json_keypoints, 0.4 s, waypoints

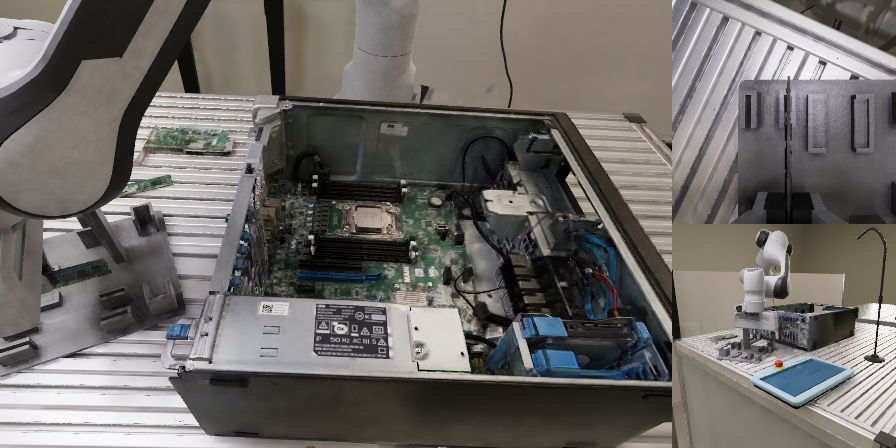R 621 -201 92, 0 -1 -100, -69 -73 1, 3. Camera 750 189 478, -65 -22 -73, -38 93 5
{"arm": {"points": [620.9, -199.2, 211.9, 629.5, -192.2, 91.8, 613.4, -209.2, 92.0]}}

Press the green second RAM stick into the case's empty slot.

{"arm": {"points": [610.2, -174.5, 305.7, 616.9, -168.4, 185.6, 603.1, -182.9, 185.8]}}
